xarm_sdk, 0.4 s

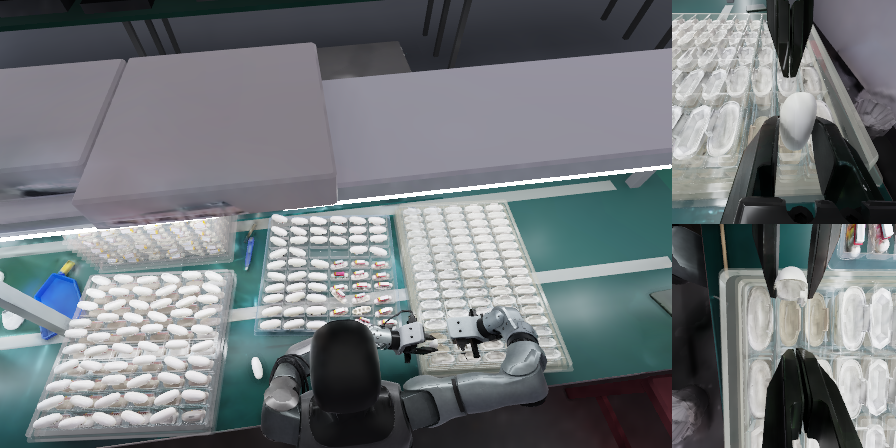R 162 -295 132, 2 43 -90, 100 -6 0, 0. L 162 -238 117, -11 -95 -30, -99 11 0, 22. Camera -89 20 1079, 57 -3 -82, -9 -100 -3
right.set_servo_cartesian([162.4, -295.4, 131.9, -179.7, -25.5, 86.5])
right.set_gripper_position(0)
left.set_servo_cartesian([161.7, -237.5, 116.6, 179.8, -72.6, -96.1])
left.set_gripper_position(232)

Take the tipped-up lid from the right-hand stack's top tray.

right.set_servo_cartesian([162.4, -295.2, 131.9, -179.7, -25.4, 86.5])
left.set_servo_cartesian([163.9, -236.4, 141.9, 177.8, -72.7, -93.8])
left.set_gripper_position(167)
